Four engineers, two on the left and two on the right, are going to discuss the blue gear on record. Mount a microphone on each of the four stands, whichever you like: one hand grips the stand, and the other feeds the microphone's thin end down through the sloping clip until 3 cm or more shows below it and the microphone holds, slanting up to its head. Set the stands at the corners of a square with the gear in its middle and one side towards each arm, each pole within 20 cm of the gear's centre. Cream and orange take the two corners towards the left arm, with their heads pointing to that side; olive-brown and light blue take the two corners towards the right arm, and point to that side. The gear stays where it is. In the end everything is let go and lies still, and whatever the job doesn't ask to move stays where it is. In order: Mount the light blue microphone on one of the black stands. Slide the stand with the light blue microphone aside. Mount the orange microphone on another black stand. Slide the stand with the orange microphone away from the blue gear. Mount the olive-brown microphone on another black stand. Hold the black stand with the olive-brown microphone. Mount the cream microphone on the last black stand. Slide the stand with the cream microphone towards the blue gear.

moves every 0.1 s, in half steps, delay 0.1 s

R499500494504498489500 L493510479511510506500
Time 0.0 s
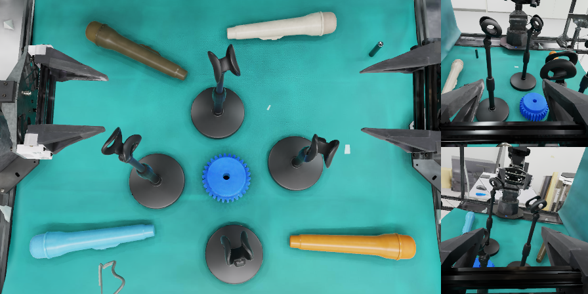C578 R545618292400498499499483598070 L463630294599512502502495400070

R501500487507496482500 L487520456523520512500
R503492481510494478500 L480524441531528515500
R504482479510494478500 L479524437532532514500
R503482477510492478500 L477526443534532513500
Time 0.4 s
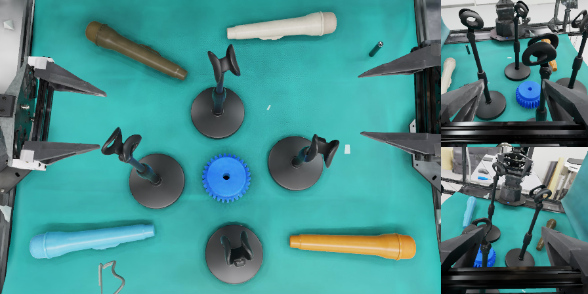C578 R545621291401511498495479598070 L461633287598519492491507401070

R504482479510494478500 L477526444534532513500
R504484481511492480500 L478522446532532512500
R503488483511492480500 L479520448532534512500
R502492484507490482500 L481514447529534511500
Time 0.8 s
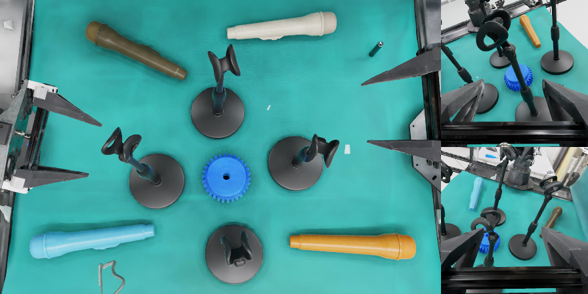C578 R546621288404529495487474596070 L456641276592534478468528409070

R499494483505488482500 L482508449526534510500
R496498482501486482500 L484506450526534510500
R494498485499486483500 L486504449525534511500
R491498491498486486500 L486504449525534511500
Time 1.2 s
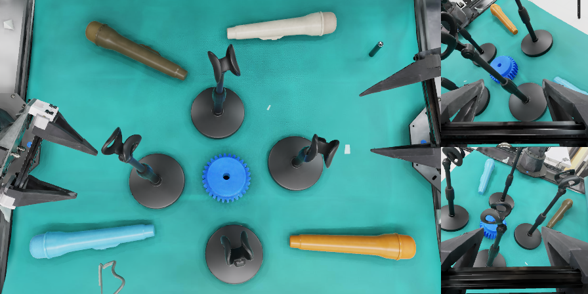C578 R545624285410541488475472593070 L453645267582546467448540424070

R489498490497486488500 L486504449525536511500
R488500492495484489500 L487506451526536508500
R489502494495482489500 L489506455524536509500
R488502499493482490500 L489506455522538510500
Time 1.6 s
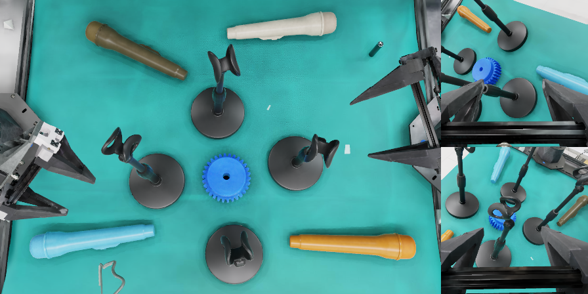C578 R544628283416550479462474589070 L450649259570558459430546446070

R488502499493482490500 L491506456520536511500
R487504499492480492500 L491506456519538509500
R487506501492478492500 L489508457518540507500
R486506504491478495500 L491510460517540508500
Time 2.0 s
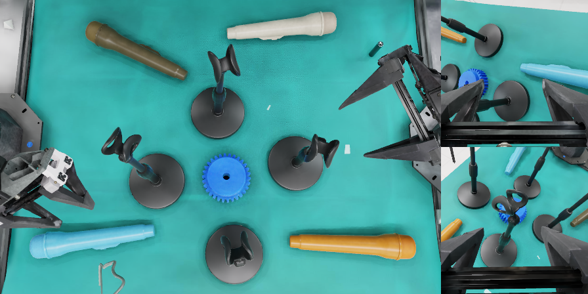C578 R543633283424557468449479584070 L447653252555570454416547472070

R486506504491478495500 L492508462515538509500
R486508504489476496500 L494510466516538511500
R485510505490474498500 L492510466516540511500
R485510505488474499500 L493512470513542510500
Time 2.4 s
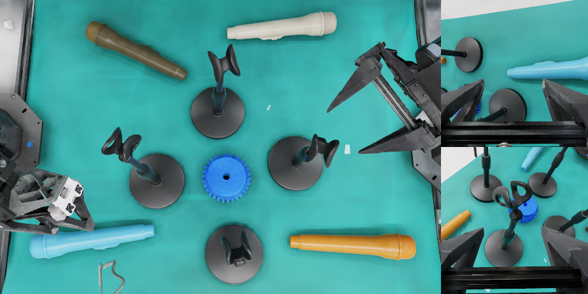C578 R541638284433559455436486576070 L445658246538579451410543498070

R485510505489474500500 L493512470513542510500
R487512506487474501500 L495512474513540510500
R487512506487472501500 L497512477511540510500
R487514506486472502500 L495514478510542509500
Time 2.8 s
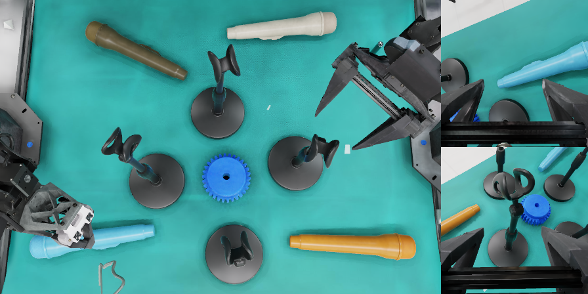C578 R540644285444558441424492565070 L443663242519586452410535527070

R487512506486472502500 L494514481510542509500
R488514508486474504500 L496514482509542509500
R487514510486474504500 L497514484509542511500
R487514510485472505500 L496516486509542511500
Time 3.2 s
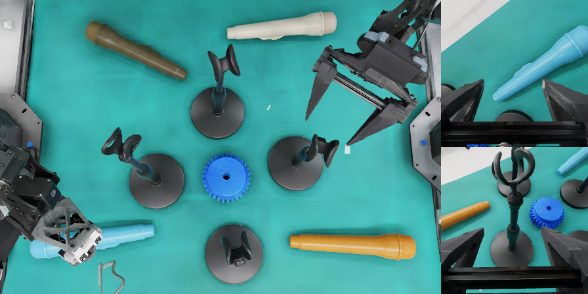C578 R538650286456554428414498551070 L442668240501590456418526551070

R487514510485472505500 L496516486509544509500
R489516509485472506500 L498516490509544509500
R491518509485472506500 L497516493509544509500
R491518510485474506500 L498518496509544511500
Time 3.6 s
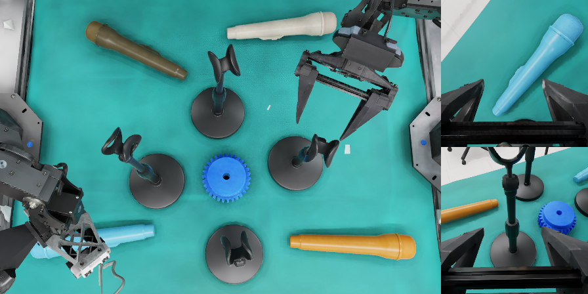C578 R537656287469547417407502536070 L441673239484592465433516572070

R491518510485474506500 L498518496508546512500
R492520512485474506500 L502518499508546512500
R492520512485472506500 L503518503505544511500
R494518511485474506500 L503516503505540511500
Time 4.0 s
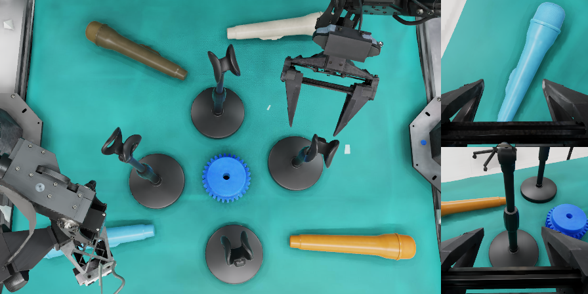C578 R537662289483539409402504520070 L440679240468592476454507589070

R495512509488478508500 L504510505504536509500
R494506507490482507500 L503506503503530507500
R496496502494488507500 L502498499500520504500
R496492502494490507500 L502496499499516503500
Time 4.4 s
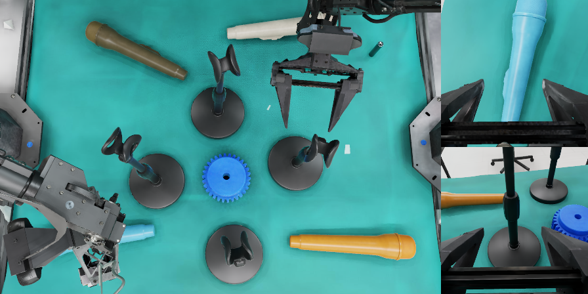C578 R536667290492533406401504510070 L440683241459590485470502595070

R496494502494490507500 L502496499499518503500
R496496502494488507500 L504498498500518504500
R496496502494488507500 L503500501502520504500
R496496502494488507500 L504498500502520504500
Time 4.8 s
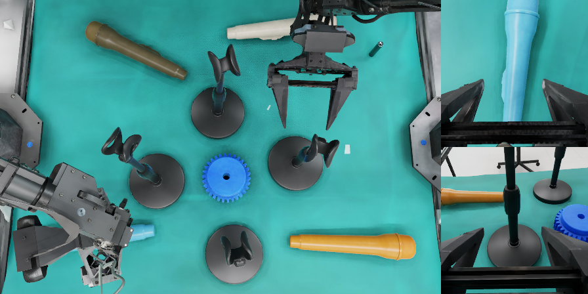C578 R536669291497530405400504505070 L441685242455589491479500598070

R497492499496490506500 L502494499499514503500
R498486496499494507500 L500488496497508499500
R498480495499496507500 L500488496
R498480495498496505500 L500486496
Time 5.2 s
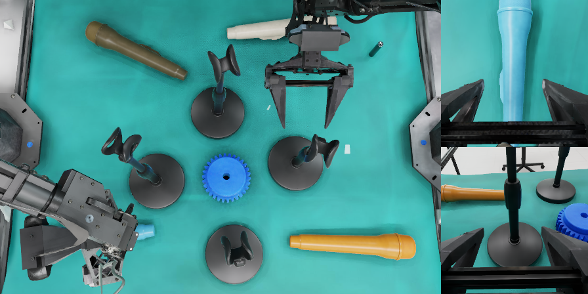C578 R536670292499528404400504502070 L441686243454588494483498599070

R498480495499496507500 L500486496
R498480495499496507500 L500486496
R498484495 L500486496
R497486497 L503488497
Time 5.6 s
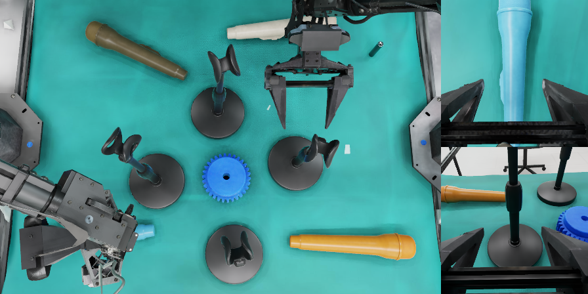C578 R536670291500527404400503500070 L440686242453588494484499599070

R497488499 L503490497
R498492501 L501492497
L502496499
L500498500
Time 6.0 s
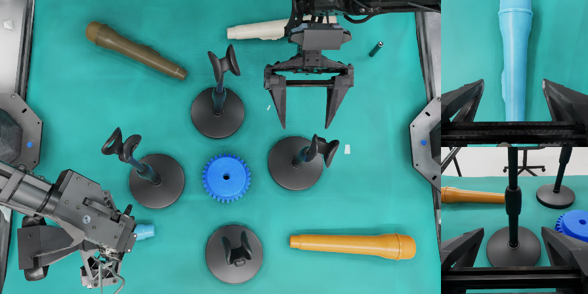C578 R536668291500528404400501500070 L441684242454589493485499599070

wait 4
R501500478 L489522500
R499496459 L478540501
R503498448 L470548502
R505502456 L469546503502500505500
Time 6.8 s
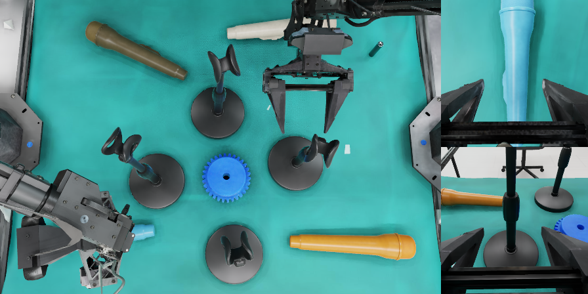C578 R535667286500528404400499500070 L440688241457590492485501599070

R506504464 L473542503503500507500
R507504471 L474542505503500507500
R507506475 L474538505505500507500
R505506478 L476534506505500507500
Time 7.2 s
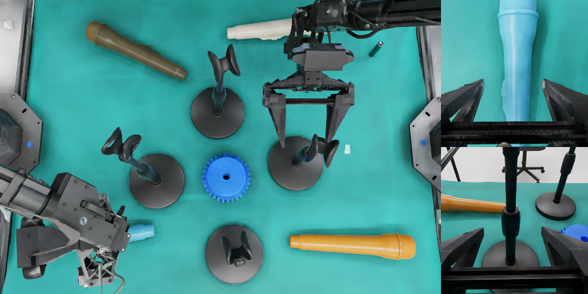C578 R535667282500528404400499500070 L438692241456590492485502599070

R505506482 L476532506505500507500
R507506482 L478530505502500505500
R507506482 L478530505502500505500
R505506482 L479528507505500507500
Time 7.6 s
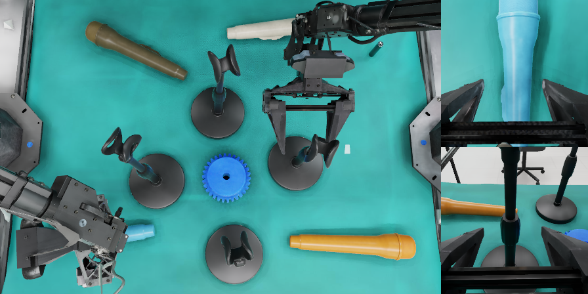C578 R535666278500528404400499500070 L436695241456590492485502599070

R507508486 L482524508505500507500
R508506492 L482518508505500507500
R507506497 L484516509504500505500
R507506497 L486516508502500505500
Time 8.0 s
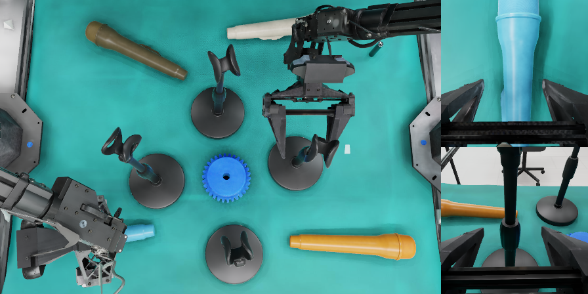C578 R535667277500528404400499500070 L435696241456590492485501599070

R505506498 L486516508503500507500
R505508498 L486514508504500505500
R505506498 L490510507
R504504498 L493506503
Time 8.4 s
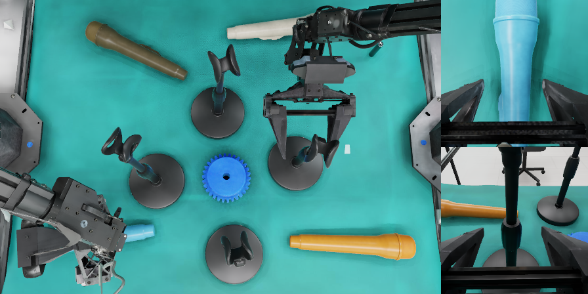C578 R536667277500528404400499500070 L434697241455589493485501599070

L495506502
L498504501
hold
hold
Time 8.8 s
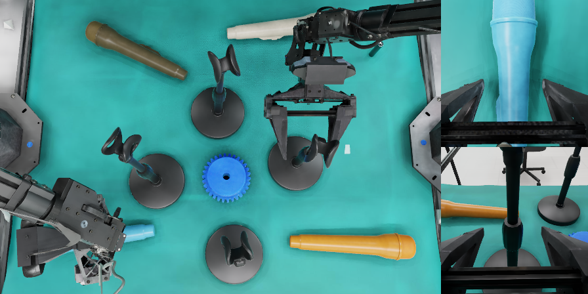C578 R536667277500528404400500500070 L434698242454589493485500599070

hold
hold
R500502500500500500460 L501500502501500502460
R500502500500500500460 L500498500500500500460
R500502500500500500460 L500498500500500500460
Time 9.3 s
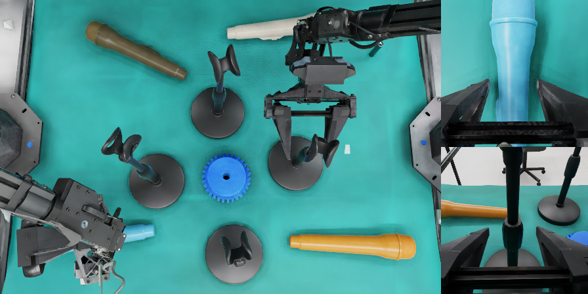C578 R536667277500528404400500500048 L433698242454589494485499599046

R500502500500500500462 L502498499500500500463
R501502502500500500475 L502498499500500500468
R500502500500500500478 L502498499500500500468
R500500500502500499478 L502498499500500500468
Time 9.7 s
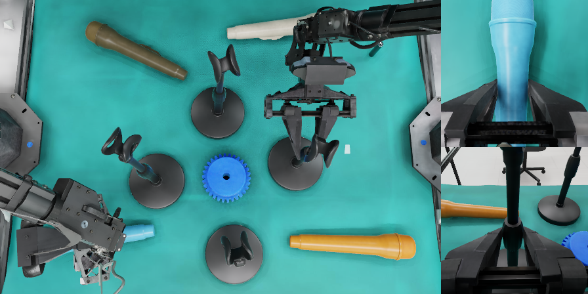C578 R536667277500528404400500500023 L433698242454588494485499599033

R500500500500500500478
R500490500 L502468499
R500478500 L504440498
R500474500 L505434498
R496476502501506502490 L528450499501486488490
R493478503499512503490 L550466500505472482490
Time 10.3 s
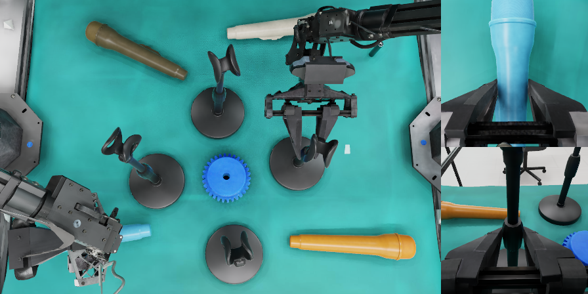C578 R536666277500528404400502501023 L433691242453588495484497599033

R490484507499518503490 L567472503507464477490
R489486509502520504490 L573472507509460476490
R488486512500522504490 L574472509508460474490
R488484512500522504490 L574472509508460474490
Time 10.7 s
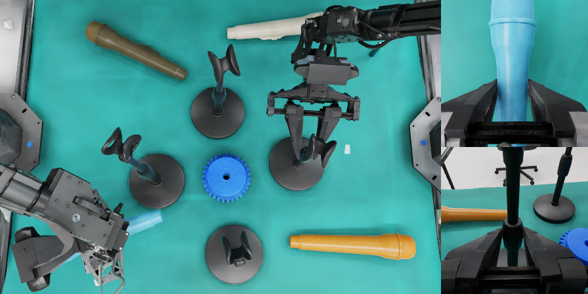C578 R535666277491529405401502510023 L444687243465593492460493591033

R488484512500522504490 L575470511508460474490
R488484512500522504490 L575470511508460474490
R486484513500522504490 L575468511508460474490
R488484512500522504490 L574466513508460473490
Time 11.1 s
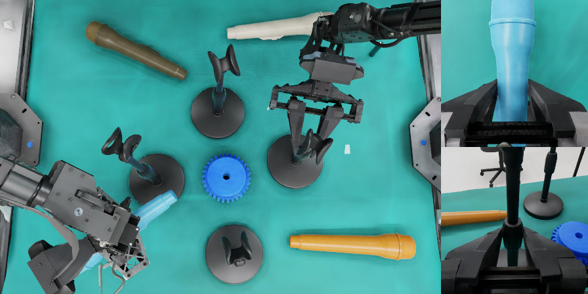C578 R533666279480529406402502522023 L455685245478597493438492578033

R488486512499522503490 L572466514508460473490
R488486512500520504490 L570466515508462473490
R488486512500522504490 L568464516508462473490
R489486514500522504490 L566462516508460473490
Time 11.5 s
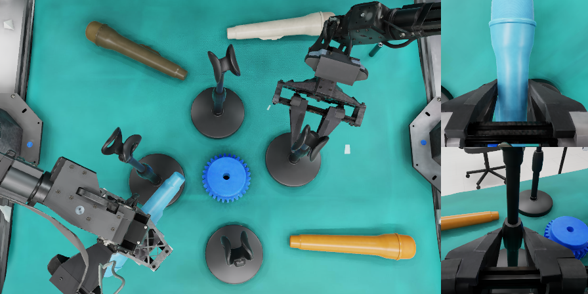C578 R532666280471529409405502531023 L464682247489599496422494562033

R487486515500522504490 L565460517507460471490
R487486515500520504490 L565460517507460471490
R487486515500520504490 L562456521507462471490
R489486514500520504490 L558454522507462471490
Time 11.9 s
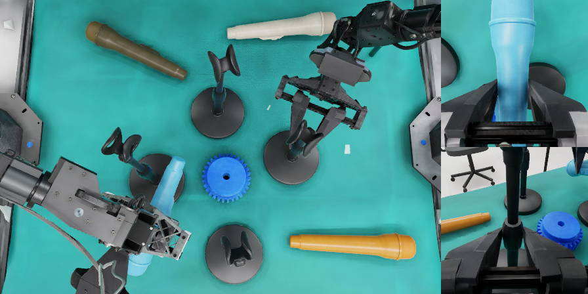C578 R531666282460529413409502542023 L474679251503600503407502537033

R489486516500522504490 L554452524508462473490
R489488516500522504490 L553448525508460473490
R489486516501522506490 L548446529508460473490
R489486516500522504490 L546442530507462471490
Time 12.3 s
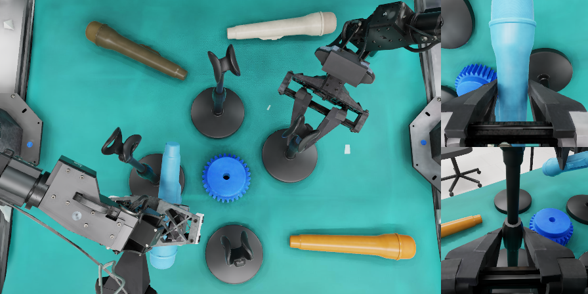C578 R529666283450529418415502553023 L481674256513598512402511513033

R490488517500522504490 L544438531507462471490
R490488517500520504490 L547434532504462470490
R488488518502520504490 L548430534503462468490
R488486518502522504490 L551426536503462468490
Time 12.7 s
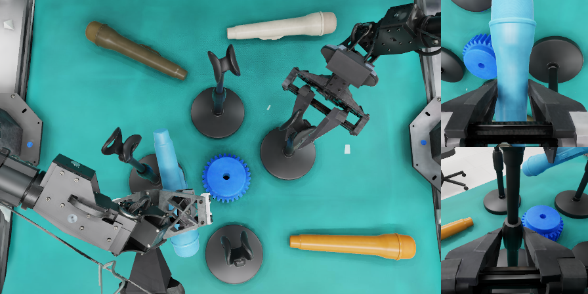C578 R528665285441529424421502562023 L487668261521595522403524490033

R488488518502522504490 L556420538500464465490
R490488517500520504490 L559414539497464464490
R490488517501520506490 L562412540495466463490
R489488516501518506490 L565408539492468462490
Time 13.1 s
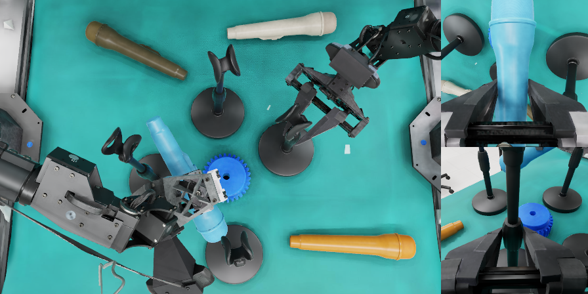C578 R527665288433530432429502570023 L495658267530591528413539469033

R491488515500514504490 L551424530493478470490
R493488514500514504490 L551424530493482468490
R491488515500516504490 L555418530490480467490
R493488514502514504490 L553422527490482467490
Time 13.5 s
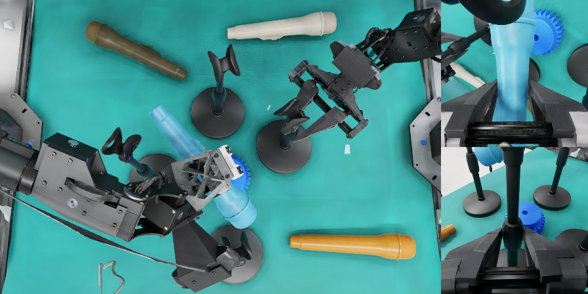C578 R526665290427529438435501576023 L502649272539587529424549456032

R492488512502514504490 L555420530490480467490
R493490514500514504490 L558414527489480465490
R492490512500512504490 L553424525491482469490
R492490512500514504490 L553426527490482467490
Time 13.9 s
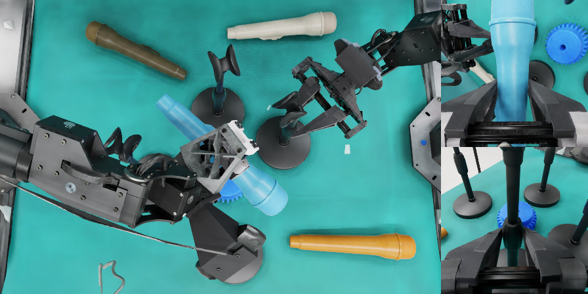C578 R526665292423530444441501581023 L510638276549582530438556445033

R492488512502514504490 L560424526489482465490
R492488508502512504490 L553432525491484469490
R492488508500512504490 L554428524491482469490
R493490510500514504490 L559424524487480466490
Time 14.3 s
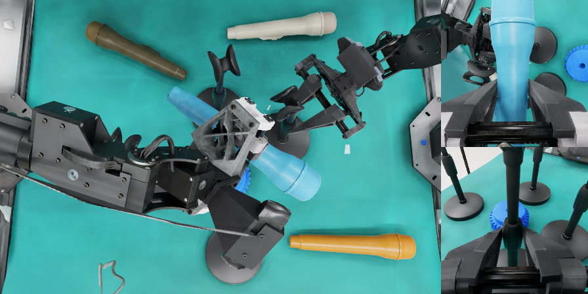C578 R525665294419530450448501585023 L517629279557576530453561436033

R492490508500510504490 L549434522489484470490
R493488510502512505490 L551432526490484467490
R494490511502514504490 L557426529488480464490
R495490509502510504490 L545436524491486471490
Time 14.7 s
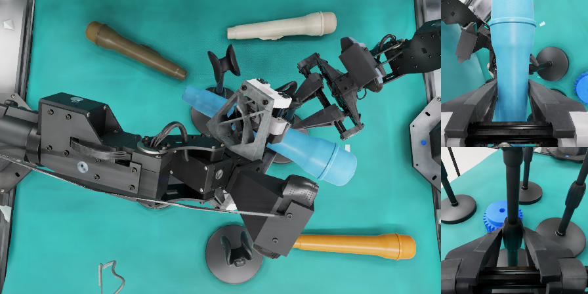C578 R525665296415530457455501589023 L525621281565569532471561426033

R493488510500512504490 L548434529491484469490
R492488512500516504490 L556428532486482463490
R493488510502510504490 L543440529491486469490
R493490510502510504490 L545440537490484467490
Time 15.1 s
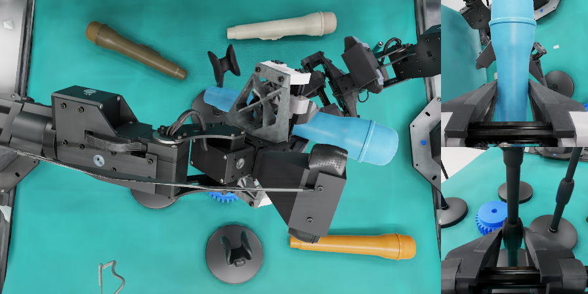C578 R524665298412530463462501592023 L532614284571561533487559420033

R493492514502514504490 L554438542487482462490
R492488517501518506490 L563436553485480456490
R491488515500518504490 L565438563487478456490
R491494510500512504490 L564450566488478457490
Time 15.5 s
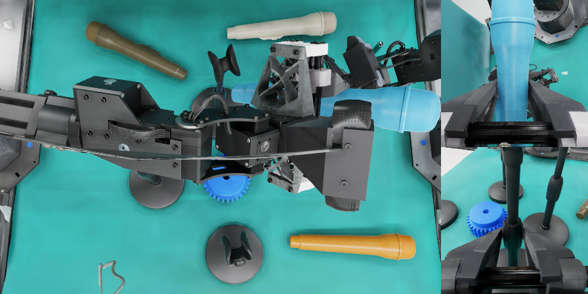C578 R524665301409530471470500595023 L540609289577552536505552415032

R493502505502504504490 L556460558489482461490
R495504502 L546464550492486466490
R496506500 L536470541494490472490
R496504502 L529472535496492476490
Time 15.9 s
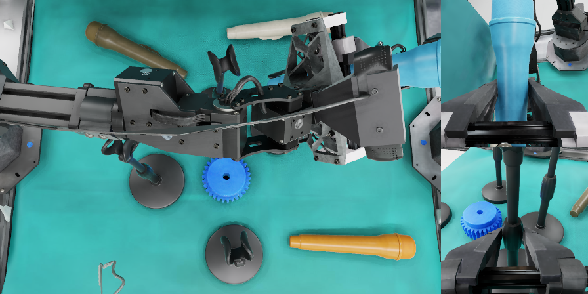C578 R524666302408529475473499596023 L549608298581541542524543413032

L523474531497494479490
R497500499 L517470529499496483490
L515470524499496483490
R496500502 L513472525500496485490
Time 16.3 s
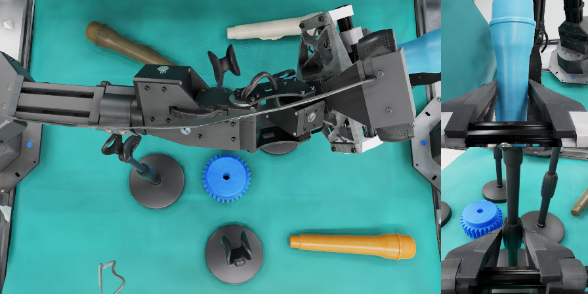C578 R524667302408529474473499596023 L554609302582536544530537412033

R496500502 L512472521500496485490
R496502502 L512472521500498485490
L511470519500498485490
L507470516501498488490
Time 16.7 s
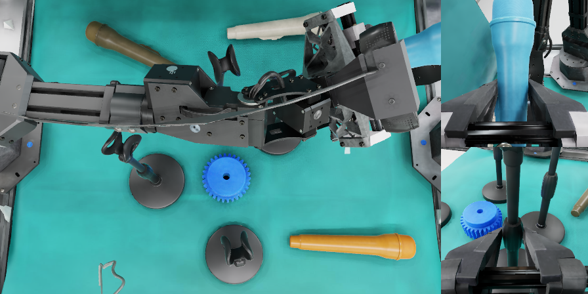C578 R524667302408528474473499596023 L556610303583534545534534412033

L502466514502498490490
L499462513502500490490
L497460512502500490490
L497464512503500492490
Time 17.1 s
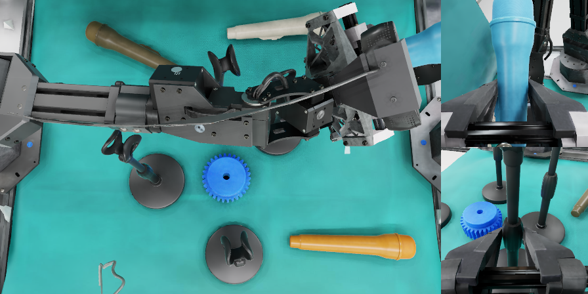C578 R523667302408528474473500596023 L556611304583533545534534412032

L498462514503500492490
L498466510501500493490
L497470508501500493490
L496480502
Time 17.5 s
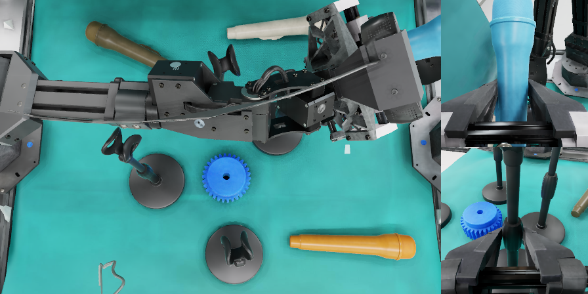C578 R523667302407528474473500596023 L557608305583531546535534413032

L496484500
L495488498
L496488500
L496490500
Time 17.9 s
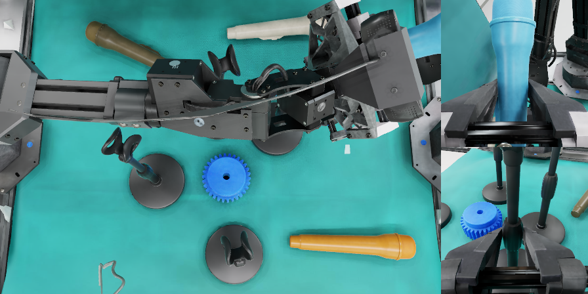C578 R523667302407528474473500596023 L557607305584530546535534413032

L496496502
hold
hold
L501506497
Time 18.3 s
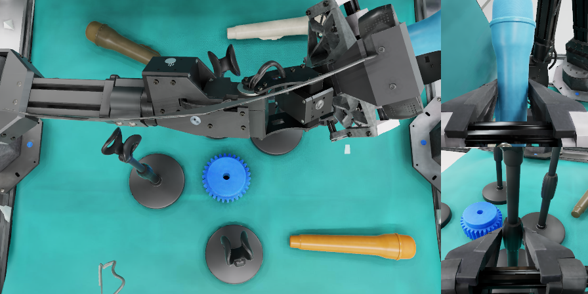C578 R523667302408528474473500596023 L556606305584529546536533413033

L501506497
hold
L500506500
L500506500
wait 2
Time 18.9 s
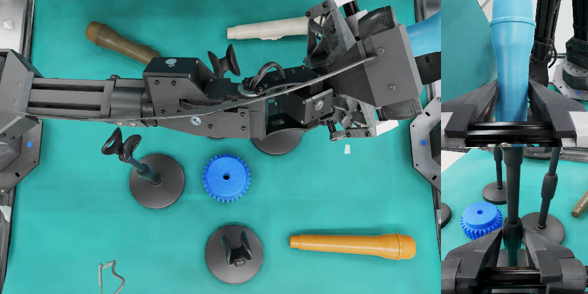C578 R523667302408528474473500596023 L556606305584530546536534413032

hold
L493502499502502495490
L486508498504504489490
L476514495505504491490
L468522497505504496490
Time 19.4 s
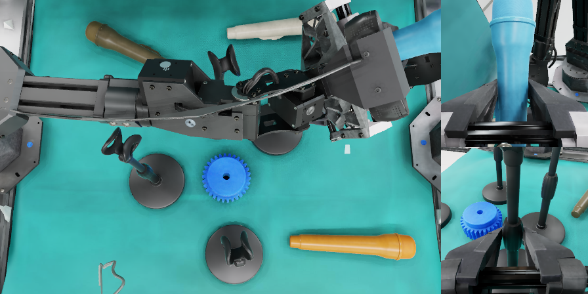C578 R523667302408528474473500596023 L554608305585526545537532413032

L465532496
L464534494
L460542494
L460544494
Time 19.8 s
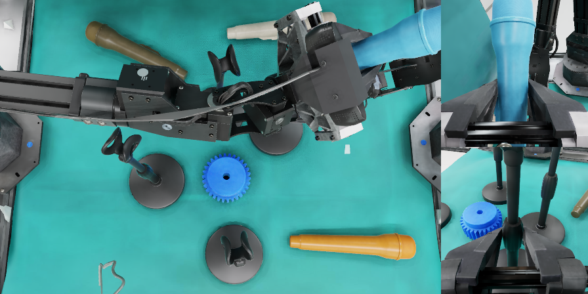C578 R523667302408528474473499596023 L548613305586524545537532413032

L463542497
L477528497
L481522497
L482522499
